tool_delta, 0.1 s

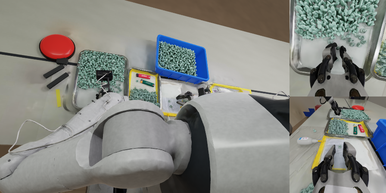R 413 754 413, -98 18 -3, -4 -8 100, 23. L 33 780 403, -12 79 61, 98 0 19, 8. Camera 802, 26 85 46, 96 -29 0

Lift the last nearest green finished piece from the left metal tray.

R503504500499501500500 L505500494500500500493
